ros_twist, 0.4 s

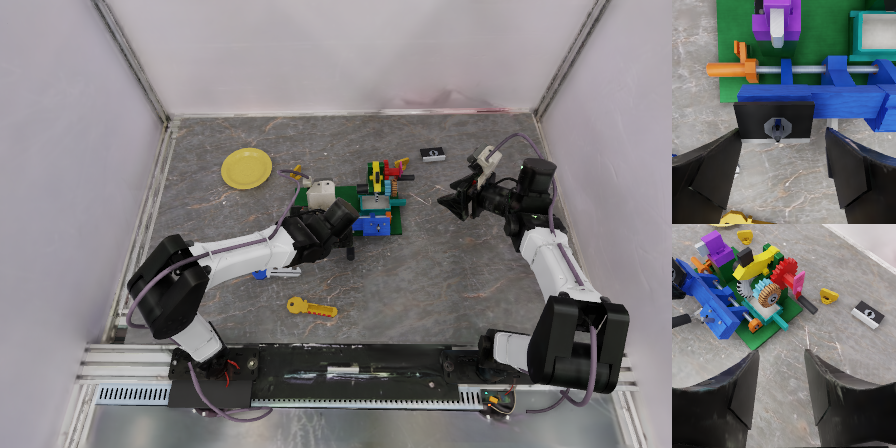R 345 -220 187, 61 73 -30, 77 -64 -1, 46. L 295 63 89, 72 0 -69, 2 -100 3, 81. Camera -160 0 962, 48 4 -88, 2 -100 -3

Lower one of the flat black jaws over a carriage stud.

right_twist: {linear: {x: 0.091, y: -0.018, z: -0.011}, angular: {x: -0.06, y: 0.19, z: -0.25}}
right_gripper: {position: 0.086}
left_twist: {linear: {x: -0.020, y: -0.003, z: 0.066}, angular: {x: -0.06, y: 0.08, z: -0.12}}
left_gripper: {position: 0.081}
